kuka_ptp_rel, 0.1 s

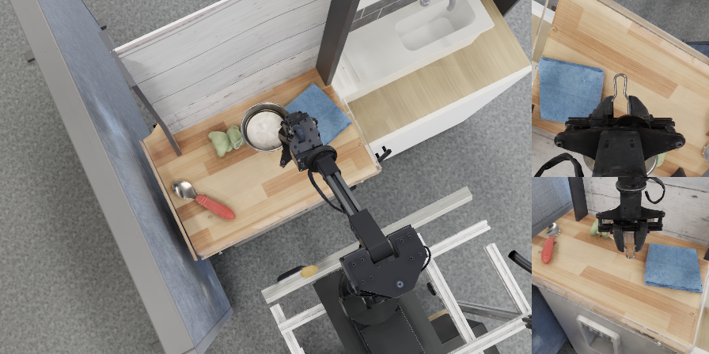R joints -2 8 24 4 58 -32, 295 -12 77, 0 -1 -100, -44 90 -1, 22. Camera 128 138 1053, 15 -7 -99, -46 -89 0

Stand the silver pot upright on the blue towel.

PTP_REL {A1 0.04, A2 0.26, A3 -0.16, A4 -0.13, A5 -0.31, A6 4.42}
GRIP(0.0)
